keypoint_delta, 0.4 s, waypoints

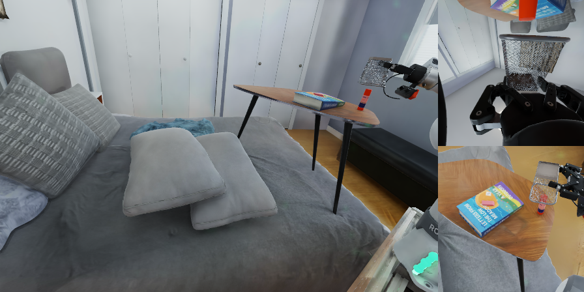R 759 47 1041, -92 -20 35, -35 -2 -94, 80. Camera 271, 3 45 89, 100 -8 0

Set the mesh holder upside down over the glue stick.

R501572501485501461513503536
